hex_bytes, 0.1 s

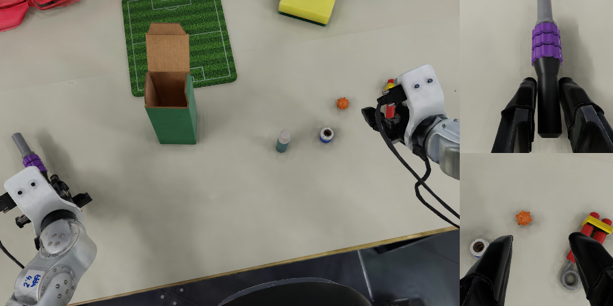R 240 591 299, -30 64 70, 91 -2 40, 48. L -297 645 185, -50 54 67, 81 2 59, 16. Camera 672, 0 94 35, 100 0 0

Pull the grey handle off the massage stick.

80E79B7E28857F979969F7E18407B3763802847FFF
